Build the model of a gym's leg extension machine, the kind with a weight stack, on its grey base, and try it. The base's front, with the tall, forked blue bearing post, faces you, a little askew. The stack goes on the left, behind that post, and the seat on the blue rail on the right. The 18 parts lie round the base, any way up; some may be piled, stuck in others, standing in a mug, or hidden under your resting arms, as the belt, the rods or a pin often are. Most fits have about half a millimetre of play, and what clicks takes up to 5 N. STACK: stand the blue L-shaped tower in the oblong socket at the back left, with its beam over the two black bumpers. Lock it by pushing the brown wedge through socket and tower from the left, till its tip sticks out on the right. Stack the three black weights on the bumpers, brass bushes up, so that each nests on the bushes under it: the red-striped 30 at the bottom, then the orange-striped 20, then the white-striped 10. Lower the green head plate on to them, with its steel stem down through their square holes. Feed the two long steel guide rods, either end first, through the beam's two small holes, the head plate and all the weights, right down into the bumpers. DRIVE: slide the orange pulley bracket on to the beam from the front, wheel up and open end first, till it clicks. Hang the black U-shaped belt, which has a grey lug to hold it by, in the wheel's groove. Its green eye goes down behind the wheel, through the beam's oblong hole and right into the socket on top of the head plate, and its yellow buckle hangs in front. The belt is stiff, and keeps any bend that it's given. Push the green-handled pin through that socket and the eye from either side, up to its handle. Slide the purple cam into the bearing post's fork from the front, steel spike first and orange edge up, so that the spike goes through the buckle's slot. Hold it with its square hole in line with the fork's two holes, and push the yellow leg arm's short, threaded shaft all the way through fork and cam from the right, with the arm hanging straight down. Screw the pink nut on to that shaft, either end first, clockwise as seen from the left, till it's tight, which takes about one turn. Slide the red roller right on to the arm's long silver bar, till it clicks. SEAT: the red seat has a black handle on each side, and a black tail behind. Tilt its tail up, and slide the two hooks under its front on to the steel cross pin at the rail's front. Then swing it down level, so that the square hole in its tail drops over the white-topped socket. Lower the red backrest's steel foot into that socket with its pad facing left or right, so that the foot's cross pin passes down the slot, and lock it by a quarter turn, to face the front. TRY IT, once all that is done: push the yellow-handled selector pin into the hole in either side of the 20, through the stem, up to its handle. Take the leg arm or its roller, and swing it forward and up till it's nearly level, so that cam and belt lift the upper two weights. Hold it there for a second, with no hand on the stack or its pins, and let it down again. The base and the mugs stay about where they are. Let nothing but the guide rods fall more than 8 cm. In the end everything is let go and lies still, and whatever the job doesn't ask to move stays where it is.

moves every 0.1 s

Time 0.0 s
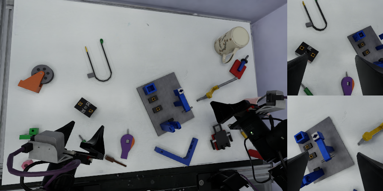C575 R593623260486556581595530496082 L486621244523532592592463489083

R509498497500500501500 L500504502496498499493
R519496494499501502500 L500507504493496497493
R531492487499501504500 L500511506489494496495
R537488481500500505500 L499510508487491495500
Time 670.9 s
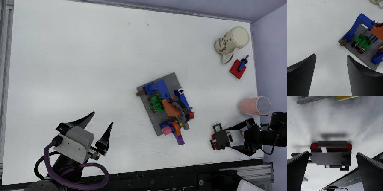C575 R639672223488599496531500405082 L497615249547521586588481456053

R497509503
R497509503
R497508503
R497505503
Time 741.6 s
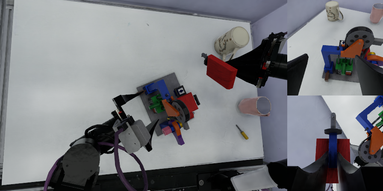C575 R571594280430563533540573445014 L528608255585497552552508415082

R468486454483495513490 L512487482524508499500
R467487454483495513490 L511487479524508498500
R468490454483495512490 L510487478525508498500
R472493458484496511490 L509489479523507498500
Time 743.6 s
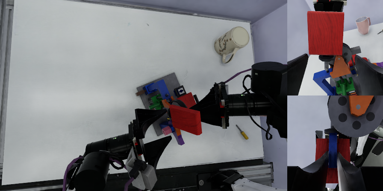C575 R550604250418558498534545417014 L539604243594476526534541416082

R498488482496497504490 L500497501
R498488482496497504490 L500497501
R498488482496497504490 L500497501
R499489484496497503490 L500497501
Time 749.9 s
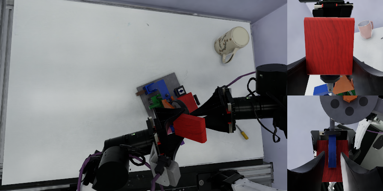C575 R553600247417555494534542416026 L549600245593476526534543417064

R523478497 L500502498
R520480494 L500502499
R512485492499498502500 L500502499
R506490492498498502500 L500502499
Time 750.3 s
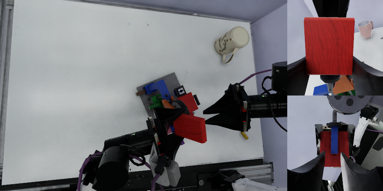C575 R559597248417556495534543416026 L549600245594476526534543416064

R502492493498498502500
R501491494499498503500
R501491495500499503500
R500491496500499503500
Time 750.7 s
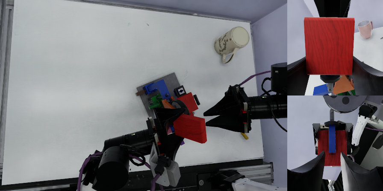C575 R559597247417556494534542416026 L549600245594476526534543416064

R500492497
R501493498
R501495499
R501497499
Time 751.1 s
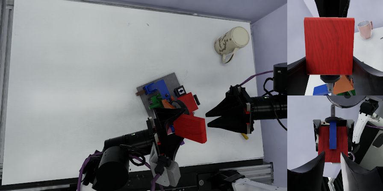C575 R560595247416554493534542416026 L549600245594476526534543416064

hold
hold
hold
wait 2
R503499497505498500505
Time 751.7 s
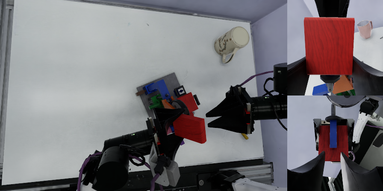C575 R560595246416554493534543416027 L549600245594476526534543416064

R506499494509497499505
R511498489515495499500
R515497485520493498500
R518498481524492497500
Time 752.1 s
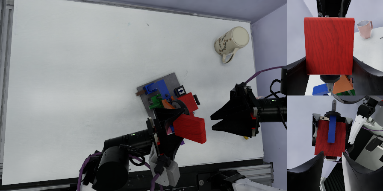C575 R562592244415553497537554425031 L549600245594476526534543416064

R518503480524491496500
R519509481524491494500
R519512483524490493500
R519514484524490492500
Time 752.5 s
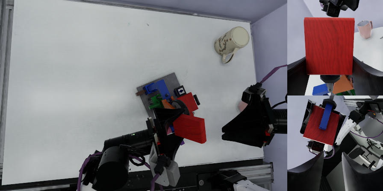C575 R567590239416554503543571444031 L549600245594476526534543416064

R519514485524490491500
R519515484524490491500
R519515485524490491500
R520516485524490490500
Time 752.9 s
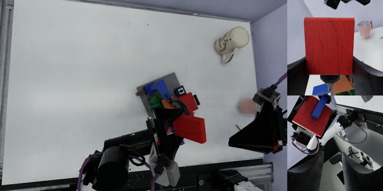C575 R571590234417555507550579464031 L549600245594476526534543416064

R520516486524490490500
R520517487524490490500
R519518488524490489500
R518520490523490488500
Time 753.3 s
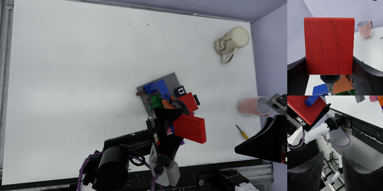C575 R577591229419557514557582492031 L549600245594476526534543416064

R516521492523490487500
R513524495522491486500
R511526498522491485500
R508527504523492484500
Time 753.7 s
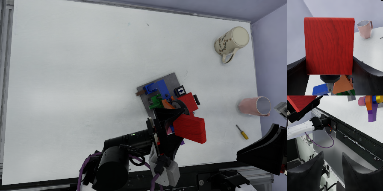C575 R580595224423561519564576514031 L549600245594476526534543416064

R505527509525492483500
R500527516526494483500
R498526521527496483500
R493523527528500484500
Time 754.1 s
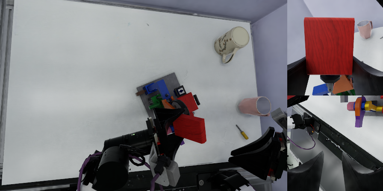C575 R579601223429566525570562535031 L549600245594476526534543416064

R489520532529503485500
R483514536531506488500
R479508538531509492500
R476500538532512497500
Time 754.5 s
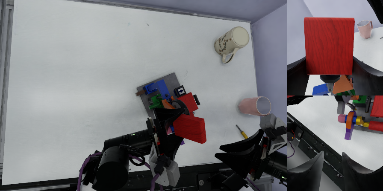C575 R574606226435566538574543551031 L549600245594476526534543416064

R474493537532514501500
R472485533531516507500
R471479529530517511500
R472474524528518516500
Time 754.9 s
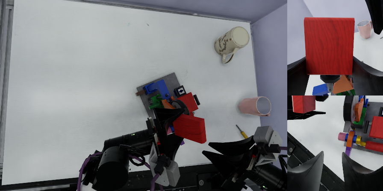C575 R565606228435552555575531558031 L549600245594476526534543416064

R474470519527519519500
R478467514523520522500
R481465511520519524500
R488468511516518523500
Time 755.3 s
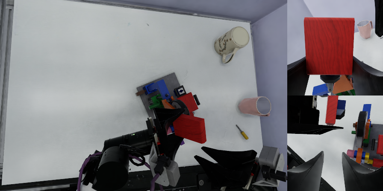C575 R557600226433531568574531559031 L549600245594476526534543416064

R493473511512517521500
R498480512508514516500
R500485512505512512500
R501490512503509509500
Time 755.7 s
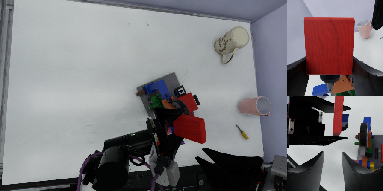C575 R556595227436519574575535556031 L549600245594476526534543416064

R500495510502508507500
R500497508502506506500
R500498508502506505500
R500498506501505505500
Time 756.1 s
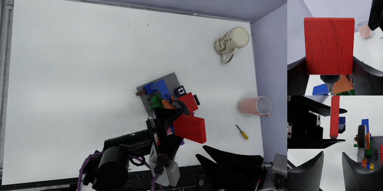C575 R556596228438517577576536553031 L549600245594476526534543416064

R499495504501503504500
R499495502501502503500
R499498501
hold
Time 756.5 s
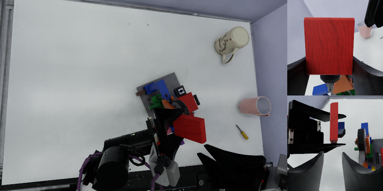C575 R556593229440514579576539552031 L549600245594476526534543416064

R499503500
R499503499
R499503499
R500503499
R500503499
R500502499
R500503500
R500503500
R497504506
R494506512
R490506517500501500500
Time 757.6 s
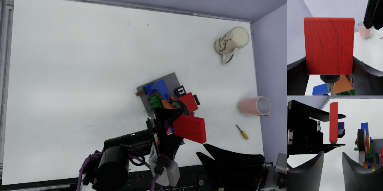C575 R555595231440515579577539551031 L549600245594476526534543416064

R488504518
R489499514
R492494512502499503500
R495489511503499504500
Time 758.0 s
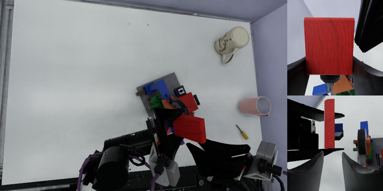C575 R552599235441518579578537550031 L549600245594476526534543416064

R494489511503500504500
R494490509503499503500
R493489509503499503500
R495487510503500504500
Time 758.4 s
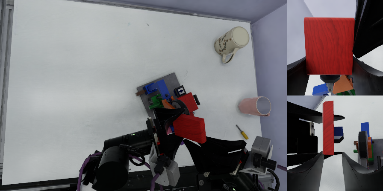C575 R550600237441518579578538550031 L549600245593476526534543416064

R496486509504500504500
R496487507503500503500
R497488505503499502500
R498488504503499502500
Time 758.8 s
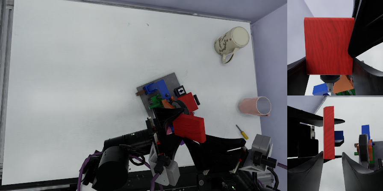C575 R550599238441517579578539550031 L549601245593476526535542416064

R498488504503499502500
R499489503503499502500
R499489503
R499490502
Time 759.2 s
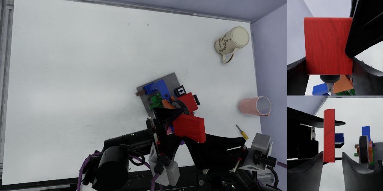C575 R549599238441516579577538551031 L549601245594476526534543416064

R500490501
R500491500
R501493500
R501495500
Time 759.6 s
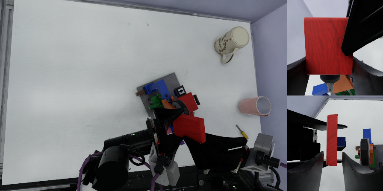C575 R549597239440515579577538551031 L549601245594476526534543416064

R502497500
R502498500
R502499500
hold
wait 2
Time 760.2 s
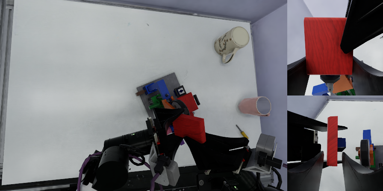C575 R549596239440514579577539552031 L549601245594476526534542416064

hold
hold
R499501500499500499469
R499501500499500499469
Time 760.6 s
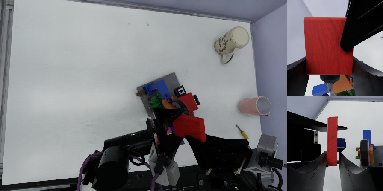C575 R549596239440513579576539552017 L549601245594476526534542416064

R500501500499500499479
R500502500499500499486
R500502500499500499486
R500502500499500499486
R500503500
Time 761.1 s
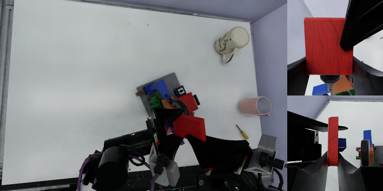C575 R549596239440514579576539552014 L549600245594476526534542416064

R500503500
R500503500
R500503500
R500503500
R500503500
R500503500
R500503500
R500503500
R500503500
R500503500
R500503500
R500503500
R500502500 L500500500500500500514
R500502500 L500500500500500500513
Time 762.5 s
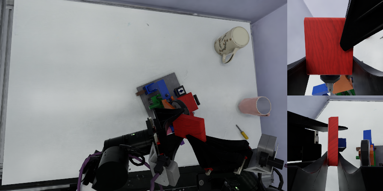C575 R549597239440515578577538552014 L549601245594476526534542416069

R500502500 L500500500500500500513
R499497500
R499492500502500503490 L493502499
R499491500502500503490 L486503498
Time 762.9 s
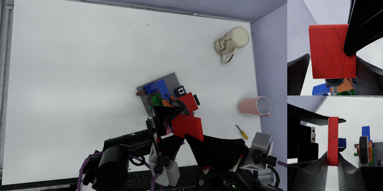C575 R549599238440518578578537551014 L549601245594476526534542416076

R499492500502500503490 L481505495
R499492500502500503490 L477506494
R500493500502500502490 L478508494
R501495500 L482509495
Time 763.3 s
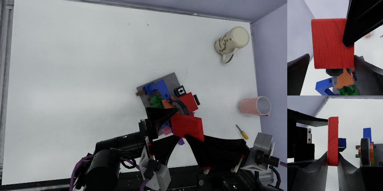C575 R549597239440516578577539551014 L544600244594475525534544417076

R501496499 L488509497
R501497499 L489510497
R501498499 L488510496
R502498500 L486511496
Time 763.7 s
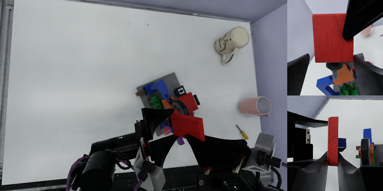C575 R549597239440515578576539551014 L542601243593475525534544417076

L486510495
L489509496
L492509496
R500502501 L495510497497500501500
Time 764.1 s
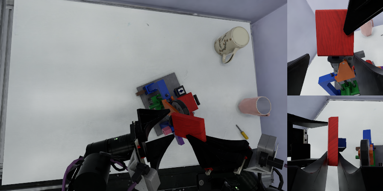C575 R549596239440514579577539552014 L539600243593474526535545418077

R499502501 L496511496496500501500
R499502500 L496511497496500501500
R499502500 L497512497496500501500
R499502500 L498512499496500501500
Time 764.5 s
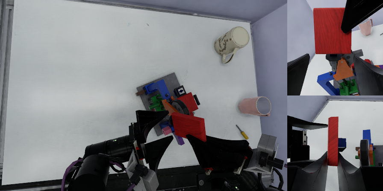C575 R549596239440514579577538552014 L539601242593475526535544417077

R500502501 L498508500497501501500
L499503500
hold
R499502499
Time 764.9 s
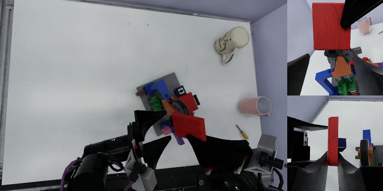C575 R549596239440514579577538552014 L538603242593476526534543416077

R499502500
R499502500
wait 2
R500501500 L497500496496501500500
R500500500 L493501491493502501500
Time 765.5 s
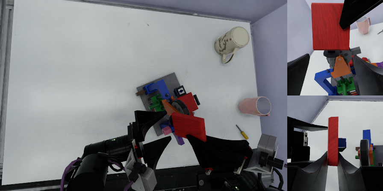C575 R549596239440514579577538552014 L538603242594476526534542415077

L488501483486503502500
L483503476481504503500
L481507471476505503500
L482514469473505504500
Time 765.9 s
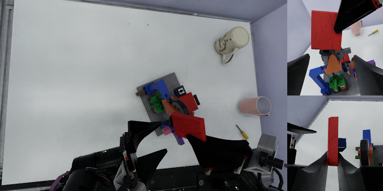C575 R549596239440514579577538552014 L533599234594478525531532411077

L484521469470506505500
L485523467468506505500
L485524466468506504500
L485525465467505504500
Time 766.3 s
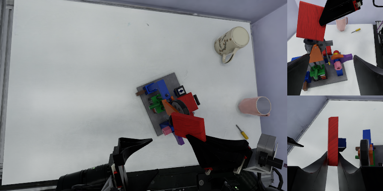C575 R549596239440514579577538551014 L527601223596485525526513404077

L487526466468505503500
L488525467469505503500
L491523474473504503500
L494520480477503503500
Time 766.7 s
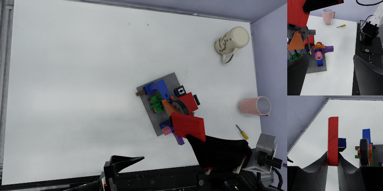C575 R549597239440515579577538551014 L524603213597491524523493403077

R501495510500502497490 L497517489483502502500
R502492519500503493490 L499513494488501502500
R506490533499505488490 L499510498493501501500
R510492540499506485490 L499508500495500501500
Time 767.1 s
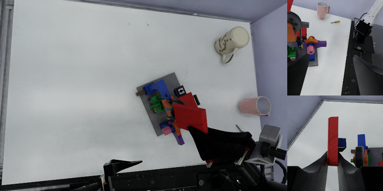C575 R550593246445518581581534548014 L523606211597494523522484404077

R511496535498504484490 L499507500496500501500
R515508532495503483490 L500505501
R518516530493501482490 L500504501
R520520530492501483490 L500503501
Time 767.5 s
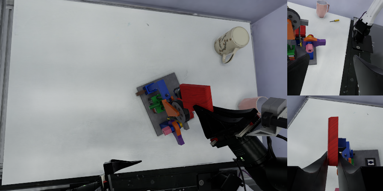C575 R554593258452528583588523542014 L523607211597495523522481404077

R522527527490499484490 L500502501
R523531523489498486490
R523532520488497487490
R523535514488496490490
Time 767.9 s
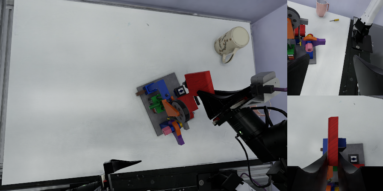C575 R561601268459543580591515538014 L523607211597495523522481404077

R522538508487495493490
R519537503488494496490
R516539499488494497490
R513542496488495498490
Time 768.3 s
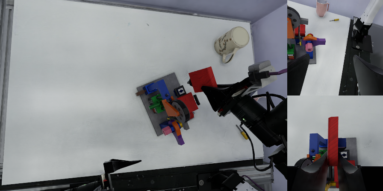C575 R568608271459551576591516539014 L523607211597495523522480404077

R509542493489495498490
R506538493491496498490
R503531494494497499490
R501526495496497499490
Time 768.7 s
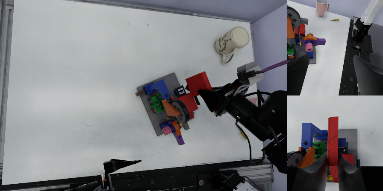C575 R570617270458558570590518539014 L523607211597495523522480404077

R501522497
R501517500
R500514501
R500513501
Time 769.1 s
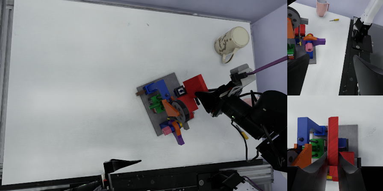C575 R571621269458560568590518540014 L523607211597495523522480404077

R500513501
R500510501
R500507501
R500504501
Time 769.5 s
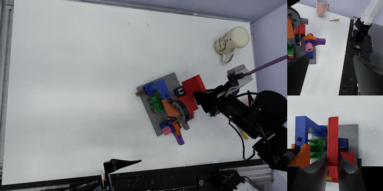C575 R570624269458560568590518540014 L523607211597495523522480404077

R500504500
R501504499
hold
R501497500
